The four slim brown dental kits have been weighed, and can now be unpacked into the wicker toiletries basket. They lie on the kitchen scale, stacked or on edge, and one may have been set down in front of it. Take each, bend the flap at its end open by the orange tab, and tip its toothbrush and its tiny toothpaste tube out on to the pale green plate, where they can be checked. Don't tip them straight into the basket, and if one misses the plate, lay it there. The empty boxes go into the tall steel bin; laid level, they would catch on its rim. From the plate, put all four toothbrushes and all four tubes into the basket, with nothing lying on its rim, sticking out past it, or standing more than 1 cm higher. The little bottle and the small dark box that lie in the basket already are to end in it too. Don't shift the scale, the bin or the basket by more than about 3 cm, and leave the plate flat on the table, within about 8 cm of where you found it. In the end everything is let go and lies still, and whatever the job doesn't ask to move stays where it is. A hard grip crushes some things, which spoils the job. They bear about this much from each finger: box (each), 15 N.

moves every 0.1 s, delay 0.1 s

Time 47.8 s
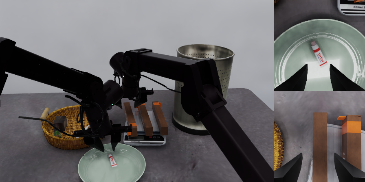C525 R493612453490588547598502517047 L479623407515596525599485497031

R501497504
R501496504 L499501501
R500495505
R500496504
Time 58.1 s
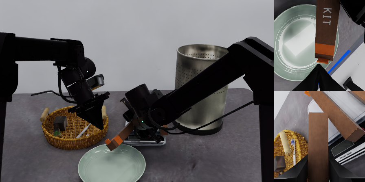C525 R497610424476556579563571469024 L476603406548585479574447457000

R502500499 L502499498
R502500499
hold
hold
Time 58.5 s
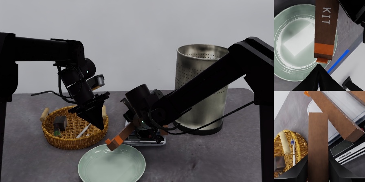C525 R497610424476556579563571469024 L477603406549584478573446458000

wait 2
L504505499
L508510497
L511514496
L512516497
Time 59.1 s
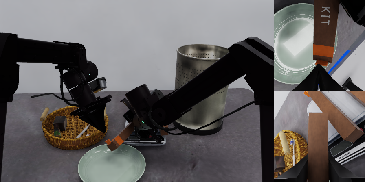C525 R497610424476556579563571469024 L478605405549584477572446457000

L510513498
L509511499
L503507496
L498504494
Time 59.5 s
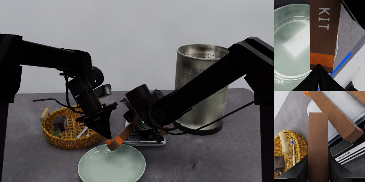C525 R497610424476556579563571469024 L482610403549584478572446457000

L494501492
L492500491
L491502488
L491502487
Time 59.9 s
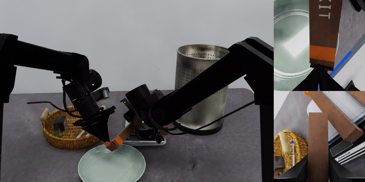C525 R497610424476556579563571469024 L480611400550584478572446457000

L493504486
L495506486
L500509488
L504511489
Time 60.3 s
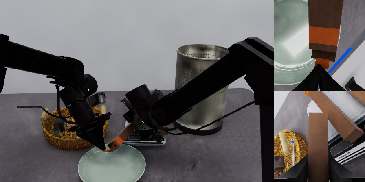C525 R497610424476556579564571469024 L478612394550584478572446457000

L508511492
L510511494
L510510498
L510509500
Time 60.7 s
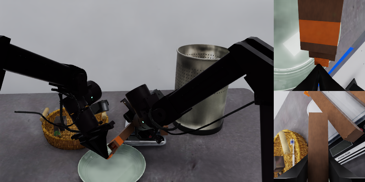C525 R497610424476556579564571469024 L481616390549584477572446457000

L502502502
L493495502
L479482504
L469472506
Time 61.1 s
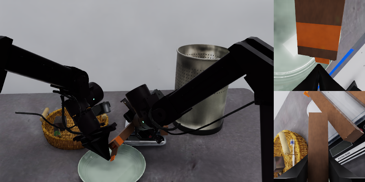C525 R497610424476556579563571469024 L481616390550584478572446457000

L467465506
L470463504
L479471501
L487480499
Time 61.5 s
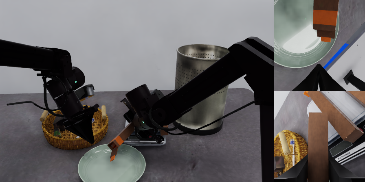C525 R497610424476556579563571469024 L470604393550584479573446457000

L494490498
L497496499
L498499500
L498499501
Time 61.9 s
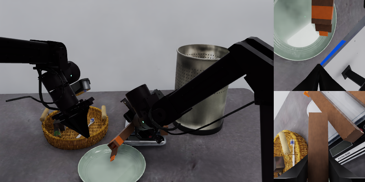C525 R497610424476556579563571469024 L468600393550584478572446457000

L498499501
L498499500
hold
hold
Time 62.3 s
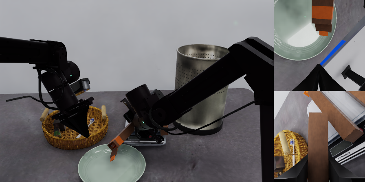C525 R497610424476556579563571469024 L468600393550584478572446457000

R499499499502500499500
R499499498503500498500
R498499495508500495500
R498499494511501492500
R496497492515501490500
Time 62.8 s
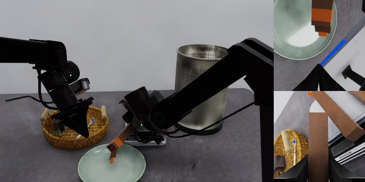C525 R496610422477552582565571474024 L468600393550584478572446457000

R496496492516501489500
R496493491517501488500
R496491491517501488500
R496487491517501488500
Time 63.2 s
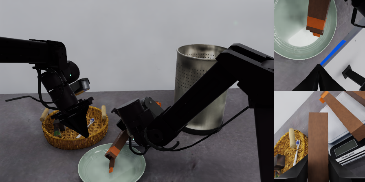C525 R494609418482537591574566488024 L468600393550584478573446457000

R496485491517501489500
R497484492516502489500
R497485492515502490500
R499489494511501492500
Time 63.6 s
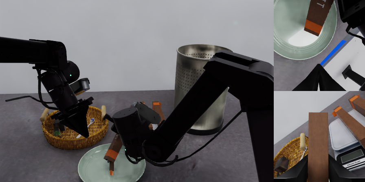C525 R491604415485518597581558501024 L468600393550584478573446457000

R500494496507501494500
R501498498503501496500
R501501498
R501503499
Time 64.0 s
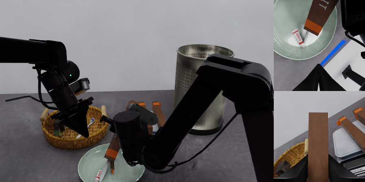C525 R491602414486511599584554506024 L468600393550584478573446457000

R501503499
R504501504
R508500510
R513498519
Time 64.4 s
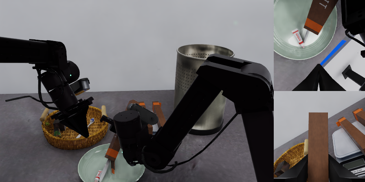C525 R492602415487510599585553505024 L468600393550584478573446457000

R515496524
R516496525
R515496524
R513496522
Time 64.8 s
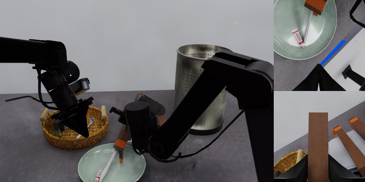C525 R498600424488511599585553504024 L468600393550584478573446457000

R511495521
R510492521 L502501501502500501526
R510490520 L504501502503499503526
R512484522 L508503503506498505518
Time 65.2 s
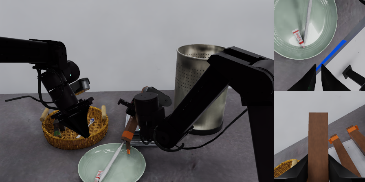C525 R503597433488511599585553504024 L468600393549585479573447457015

R513480524 L511505505508498507500
R509485517 L508505505506498505500
R510483513499502500500 L508506505507497506500
R513478513499506501500 L509506505508497507500
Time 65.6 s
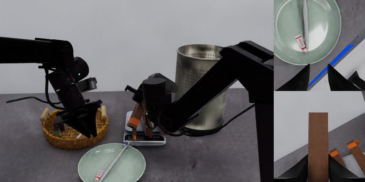C525 R508590440489511599585553504024 L471601394543590487577456453025

R516472514500509503500 L512505506509497507500
R519472513500511503500 L511506507509496507500
R520473512500512502500 L510506507509496508500
R522471511500512501500 L511506507510497508500
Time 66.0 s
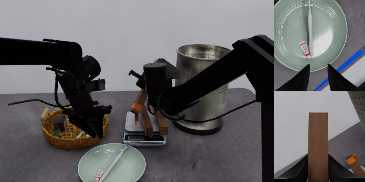C525 R513580446499509600583556495024 L475603396534594497581469451025

R515481507499509501500 L507504505507497505500
R515481507499508500500 L508505506507497505500
R517477509499509500500 L509506506508497506500
R522471510500511501500 L511506506509497507500
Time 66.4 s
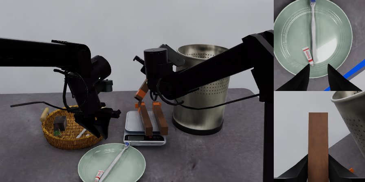C525 R518570450511509599581557486024 L478604397526596507584481450025

R516479506500509501500 L508504506507497505500
R514484506499507500500 L506504506506497504500
R513486506498507499500 L506503506506497504500
R513485506499507499500 L507502506506498503500
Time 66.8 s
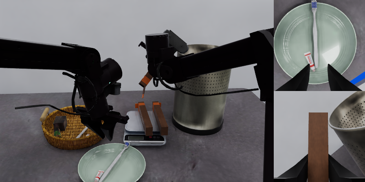C525 R523561453521508597579557478024 L481605398519597515586491450025

R511488505499506499500 L506502506505498503500
R509492504499504499500 L505502505504498502500
R507494503499503500500 L504502504503498502500
R505495503499503500500 L503501504503498501500
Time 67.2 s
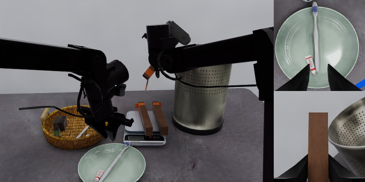C525 R527556455528508596578557473024 L482606399515597519587496450025

R505495503 L503501504503498501500
R506496503499503499500 L503501504503498501500
R506495503499503499500 L503502503503499501500
R505495502 L504501503503499501500
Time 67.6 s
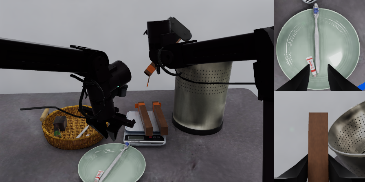C525 R528554456530508595577557470024 L483606399513597521587499451025

R503497502 L503501503
R502499501 L502501503
L501501503
L501501503
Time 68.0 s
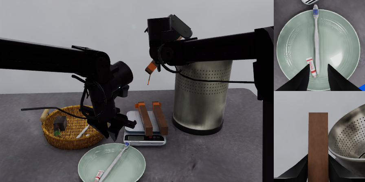C525 R529552457531508595577557469024 L483606399512597522587500451025

L501501503
L501501502
hold
hold
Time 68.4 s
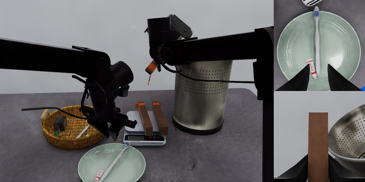C525 R529552457532509594577556469024 L483606400512596523587501452025

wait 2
L500506501498500501500
L500513503496499502500
R501498501500501500500 L501525505492499504500
R503496501500502500500 L502532506490498505500
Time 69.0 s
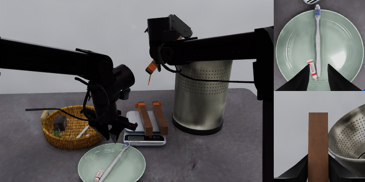C525 R530552457532509594577556469024 L483610401510597521588501452025

R503496501 L501529504491499505500
R505493502500503500500 L500529502490499505500
R507490503500504500500 L501532502489498505500
R507491502500503500500 L499528500491499505500
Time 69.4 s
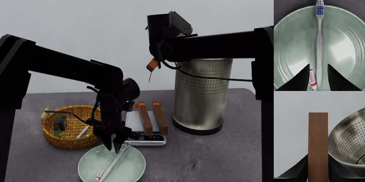C525 R531550458535509593576556467024 L484622403502600509589502454025

R510486503500505499500 L499521498494499503500
R514479505499507498500 L500516498496499501500
R519473506499509497500 L500513499
R521473506499510497500 L500511499
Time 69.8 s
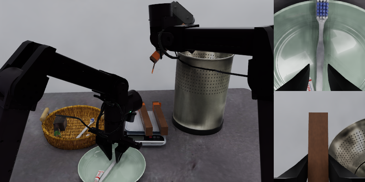C525 R535542460542507591574556461024 L484631403498600502589503455025

R522476507498510496500 L499508498
R523477508498510495500 L499507497
R525479509498510495500 L499504497499500500486
R526480510499510494500 L499503498499500500486
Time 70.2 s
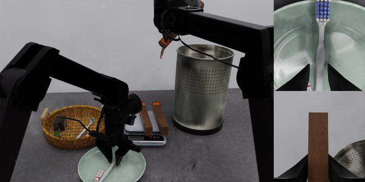C525 R543531464554505584570553452024 L484633404498600502590502455023

R528483511499510494500 L499502498498500500487
R529485511499510494500 L499501498498500500493
R531490512499510493500 L499501497498500500490
R531494512500509493500 L499501497498500500491
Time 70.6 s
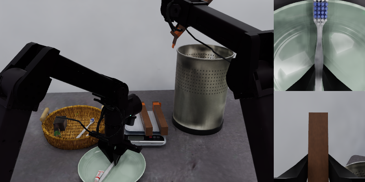C525 R555524469565501576566549443024 L484634404499600502590502456010

R519497509500506495500 L499501498499500500491
R516498508501505496500 L499497499
R516499508502505496500 L499495499
R519500508502505496500 L499493499
